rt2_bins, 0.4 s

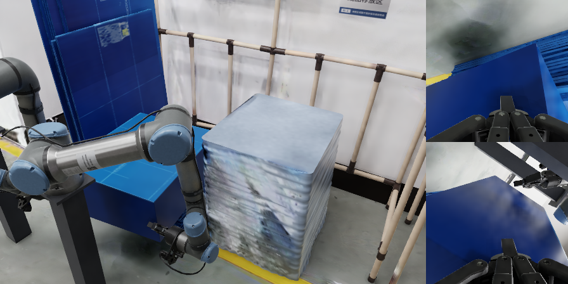R 200 -518 404, 1 99 -15, -57 13 81, 0. L 113 -76 371, 65 -26 -71, 36 93 -1, 0. Camera -507 -1305 1463, 70 48 -54, 57 -82 1

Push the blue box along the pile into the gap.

0 128 128 127 128 128 127 255 129 125 129 130 130 129 255
